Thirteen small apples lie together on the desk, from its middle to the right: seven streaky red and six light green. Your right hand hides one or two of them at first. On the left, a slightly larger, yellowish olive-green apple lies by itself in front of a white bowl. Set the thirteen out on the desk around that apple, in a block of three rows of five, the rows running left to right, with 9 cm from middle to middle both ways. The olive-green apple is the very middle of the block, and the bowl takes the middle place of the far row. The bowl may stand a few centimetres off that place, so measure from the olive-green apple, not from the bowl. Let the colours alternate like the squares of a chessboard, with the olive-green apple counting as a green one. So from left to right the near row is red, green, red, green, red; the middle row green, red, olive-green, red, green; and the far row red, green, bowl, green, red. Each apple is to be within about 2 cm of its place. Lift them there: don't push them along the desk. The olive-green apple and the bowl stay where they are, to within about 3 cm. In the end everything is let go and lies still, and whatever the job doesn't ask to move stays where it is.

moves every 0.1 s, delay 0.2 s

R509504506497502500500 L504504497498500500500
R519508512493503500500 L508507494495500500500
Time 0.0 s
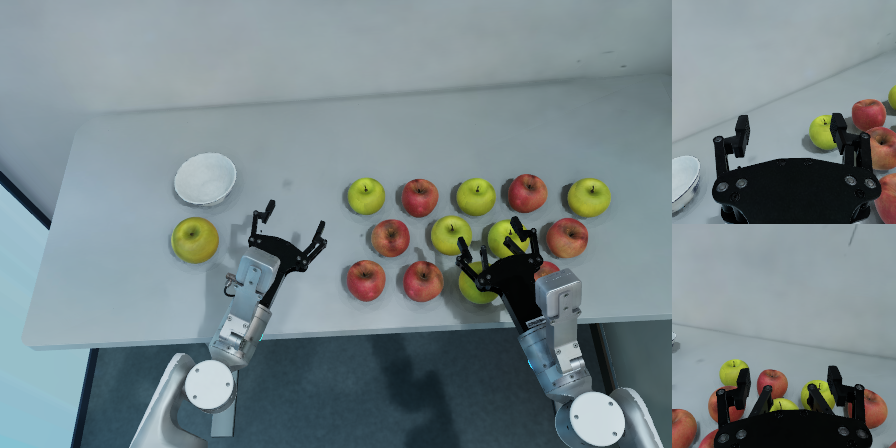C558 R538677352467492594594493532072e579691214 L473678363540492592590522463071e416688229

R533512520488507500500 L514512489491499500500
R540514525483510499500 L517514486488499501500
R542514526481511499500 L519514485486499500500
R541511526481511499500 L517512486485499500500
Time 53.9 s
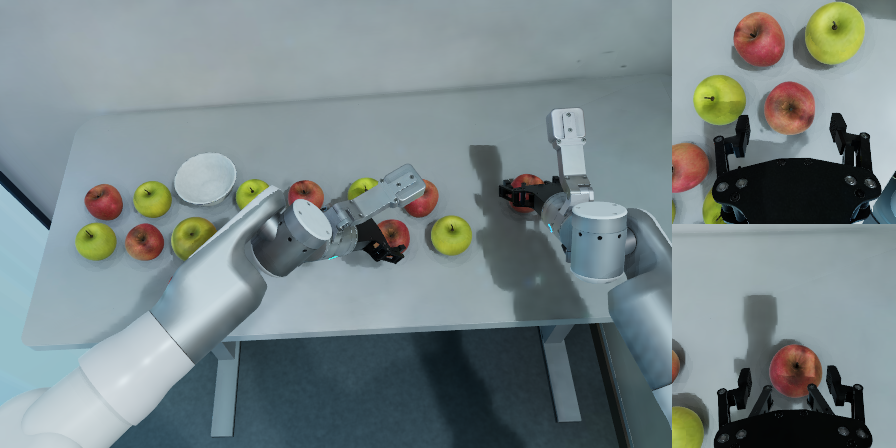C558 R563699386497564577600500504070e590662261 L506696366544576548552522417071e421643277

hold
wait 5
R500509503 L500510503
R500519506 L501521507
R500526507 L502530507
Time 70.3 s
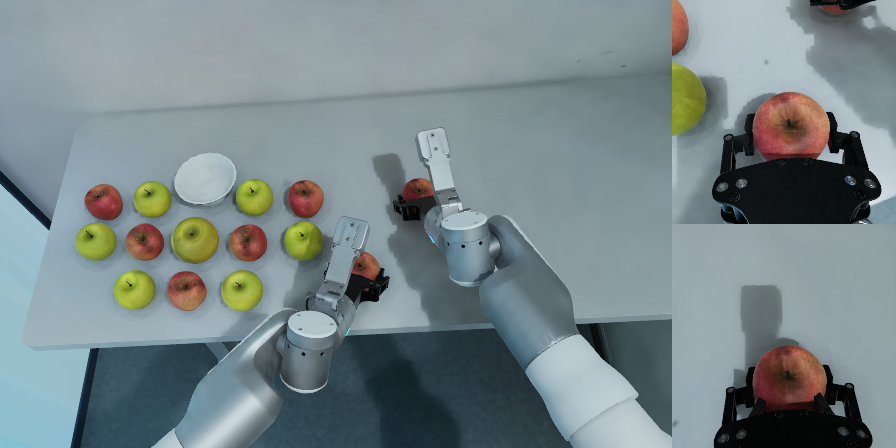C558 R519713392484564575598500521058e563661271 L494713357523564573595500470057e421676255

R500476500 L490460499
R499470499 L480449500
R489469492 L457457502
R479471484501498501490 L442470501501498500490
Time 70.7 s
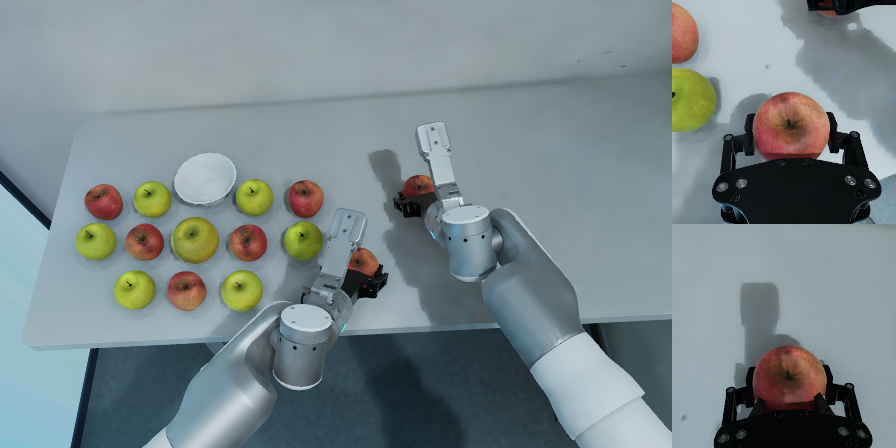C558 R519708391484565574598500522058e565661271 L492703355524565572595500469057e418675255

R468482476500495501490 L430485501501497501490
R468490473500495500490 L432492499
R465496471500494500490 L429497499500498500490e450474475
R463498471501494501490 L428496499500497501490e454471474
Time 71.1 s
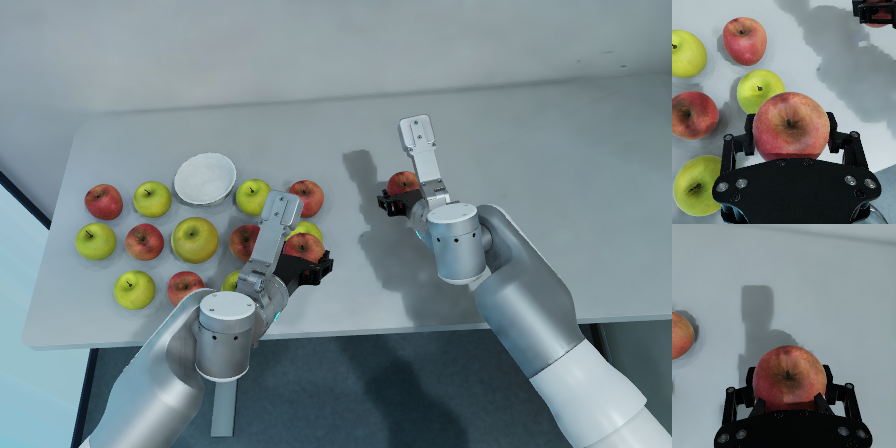C558 R510698384481565574597500525058e566663269 L471692355523564573595499470057e404670250

R464501472500494501490 L427496499500497502490
R463503471500493500490 L429496499
R464502471500493500490 L428498500500497501490
R464503470500494500490e496505496 L426498500500496501490
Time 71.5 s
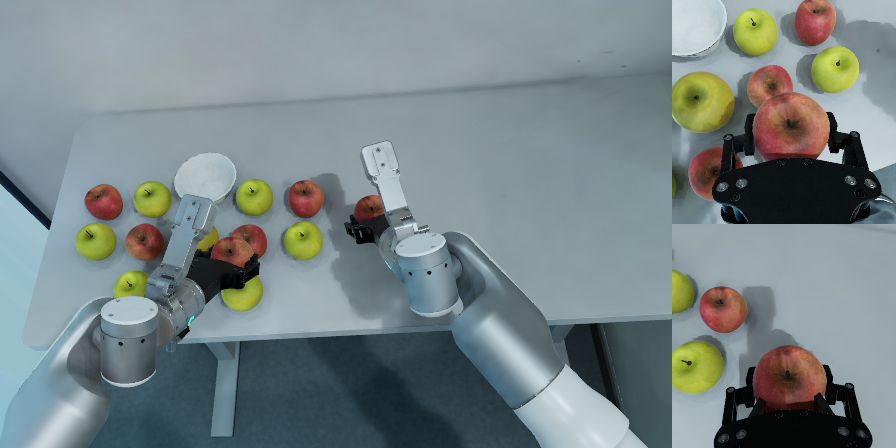C558 R497698372475564572595500533057e564668266 L444691354522564573596499472057e387659240

R464504471500494500490e495504497 L428498499500497501490
R464504472501494500490 L427498499501497501490
R466505473500495500490 L427499499
R467508474500495500490 L427500498500497501490
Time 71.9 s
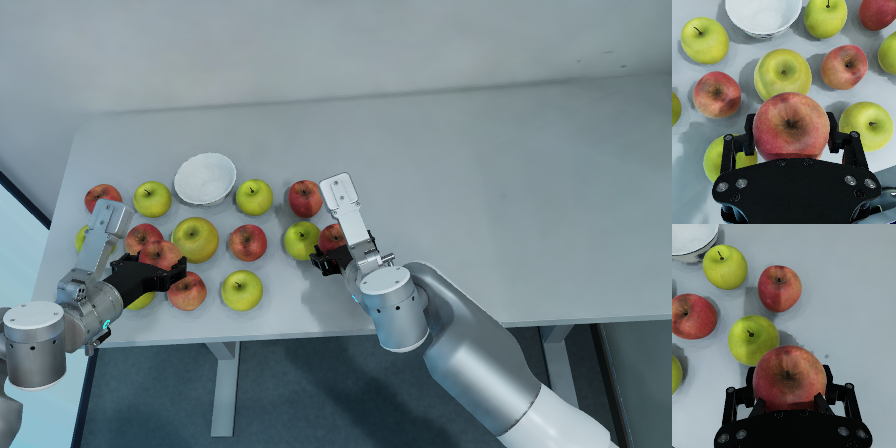C558 R483699361469565570591500540057e561671264 L417690353521564574597499474057e378649230

R472510478500497500490 L430508498499497501490
R476513481500498500490 L433516499
R482517487e498500500 L451530500
R489521492e501498502 L468537502
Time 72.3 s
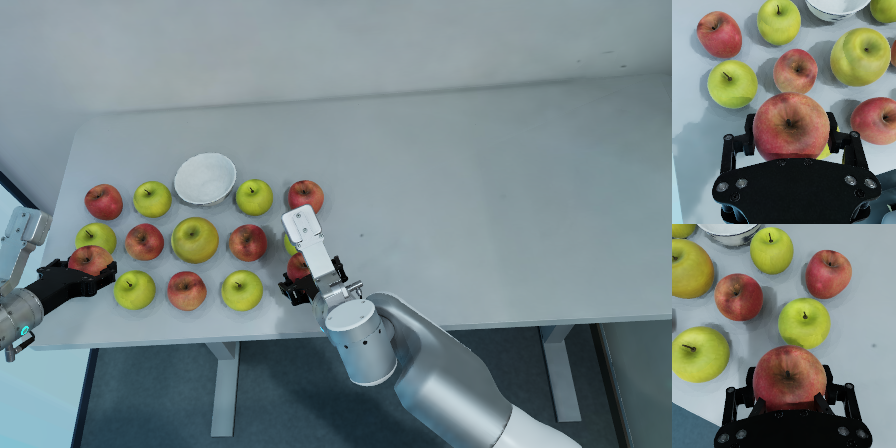C558 R471703352465565568589500545057e557674261 L390693353519564574597499476057e374642225

R498518499 L490539502
R500516501 L497536501
R500513501 L501525501
R500511500 L500519500
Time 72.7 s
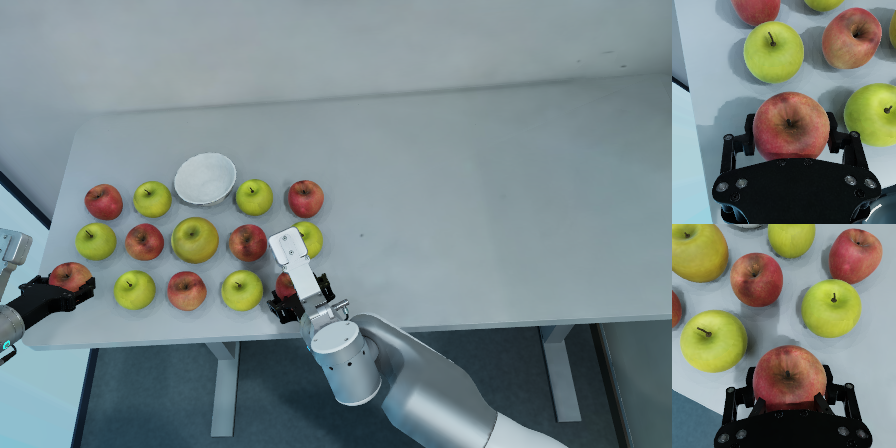C558 R467709349465564568589500546057e556674261 L379706353517564574597500477057e375645227

R500506500500500500514 L500509501501499500515
R500503500500500500514e504496504 L500504500500499500515
R499501500500500500513e504495505 L500501500500500500513
hold
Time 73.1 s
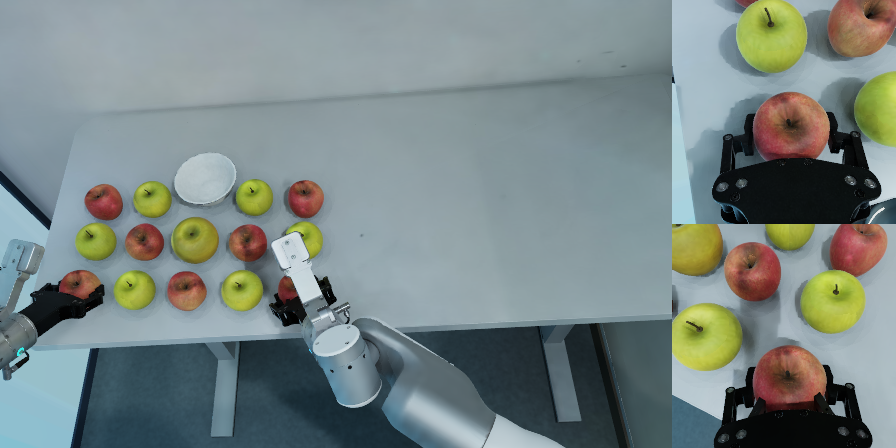C558 R467713349465565568589501546063e556674261 L379713353517564575597500478063e377648228

hold
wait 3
R502491497 L500491497
R503482495 L499482495
R503468491 L495469490
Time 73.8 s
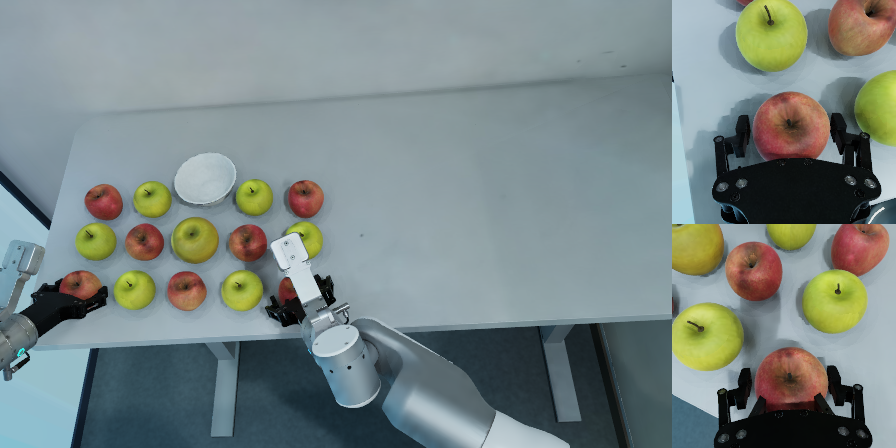C558 R467713349465565568589500546070e557673262 L379712353518564575597500477071e376647227

R505459488 L495461487
R505453487 L494455485
R505452487 L494455484
R504460489e506493507 L494463487
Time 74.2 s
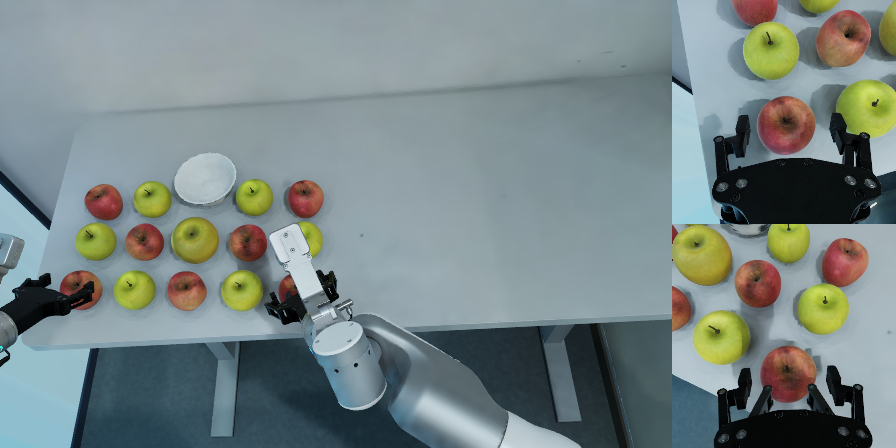C558 R469700345466565568589500545070e559673262 L379699350518564575597499477071e373640223

R502468491e507490509 L495471490
R503481498 L498486494
R500492499 L498495497
hold
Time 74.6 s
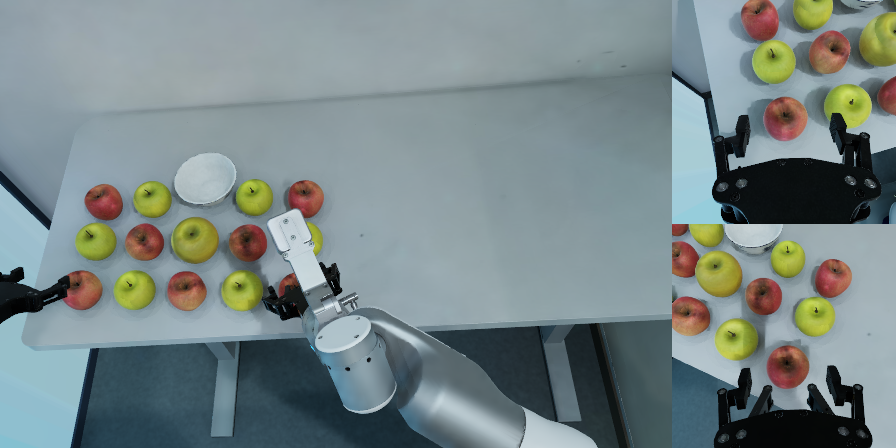C558 R471686341465565568589500545070e560671264 L377686345518564575597500477071e371631218

hold
hold
hold
hold
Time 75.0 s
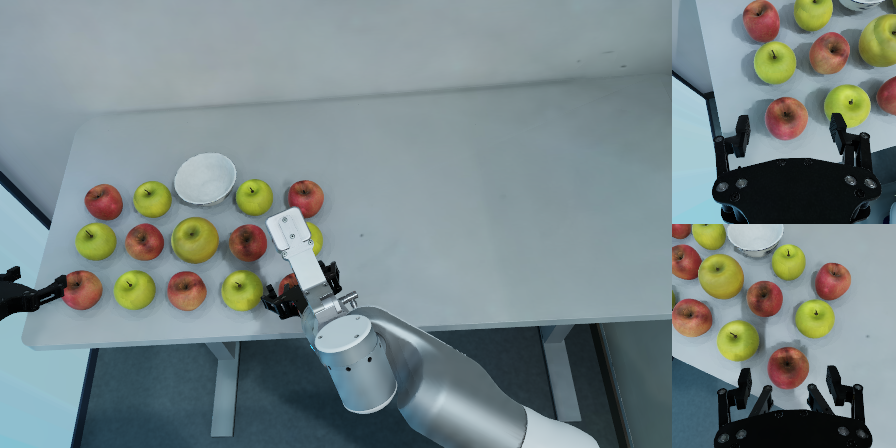C558 R471685341465565568589500546070e561670265 L377685345518564575597500477071e370631217

hold
hold
hold
hold
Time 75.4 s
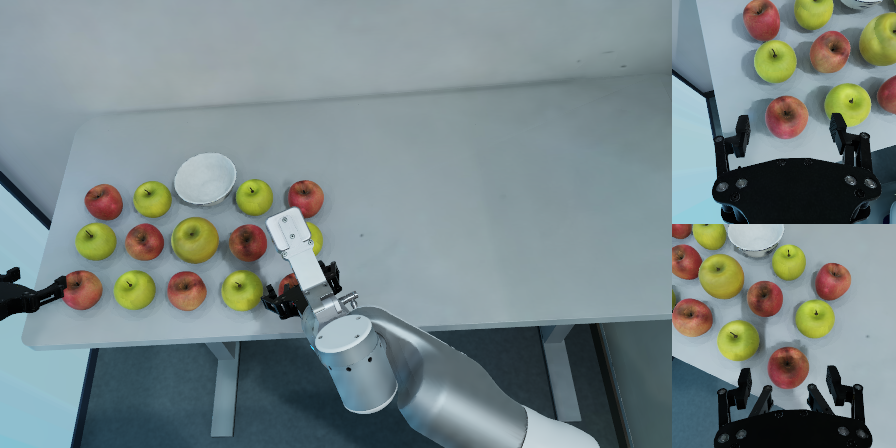C558 R471685341465565568589500546070e561670265 L377685345517564575597500477071e370630217

hold
hold
hold
hold
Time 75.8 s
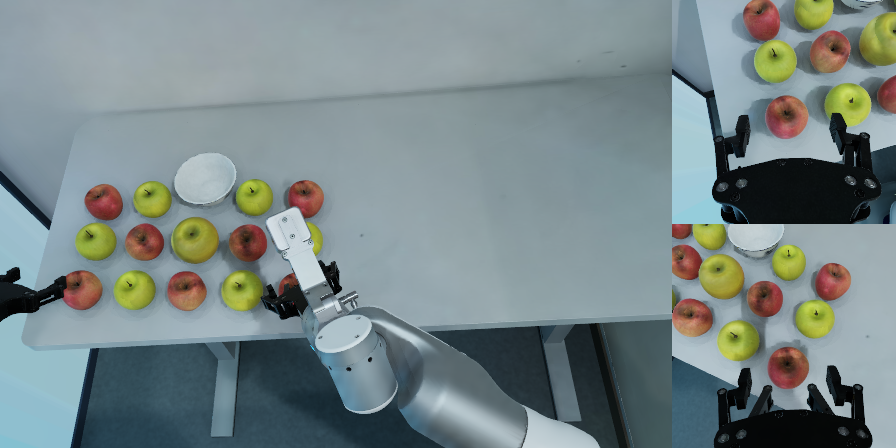C558 R471685341465565568589500546070e561670265 L377685345517564575597500477071e370630217

done
